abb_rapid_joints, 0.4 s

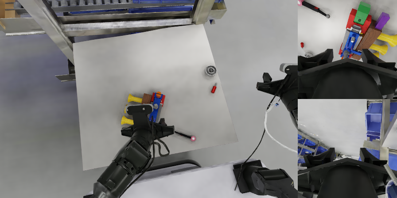R joints -8 66 -44 -34 28 30, 320 -394 156, 70 -35 -63, 30 93 -19, 61. L joints -49 82 -59 11 42 -48, 255 51 114, 44 -30 -85, 18 95 -24, 59. Camera 161 84 750, 27 -6 -96, -19 -98 1
T_ROB_R: MoveAbsJ [-8.2,66.2,-44.3,-34.2,28.3,30.1], vmax, fine, tool0;
T_ROB_R: g_MoveTo 61.2;
T_ROB_L: MoveAbsJ [-48.8,81.6,-58.8,11.3,41.8,-48.2], vmax, fine, tool0;
T_ROB_L: g_MoveTo 59.2;

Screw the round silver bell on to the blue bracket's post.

T_ROB_R: MoveAbsJ [-5.3,74.5,-46.0,-56.9,12.2,49.8], vmax, fine, tool0;
T_ROB_L: MoveAbsJ [-45.8,81.1,-59.9,3.9,42.6,-54.0], vmax, fine, tool0;
